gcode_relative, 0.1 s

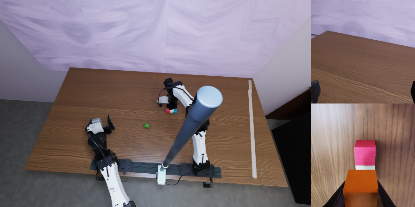R 399 -83 72, -2 0 -100, 100 0 -2, 25. L 223 336 206, 95 29 -11, 29 -95 7, 96. Camera -100 18 1009, 49 1 -87, 5 -100 2

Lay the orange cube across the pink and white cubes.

T1 G91 G1 X0.1 Y0.1 Z-2.2 A0.0 B0.0 C0.0 S0.0
T2 G91 G1 X0.0 Y0.0 Z0.0 A0.0 B0.0 C0.0 S96.2
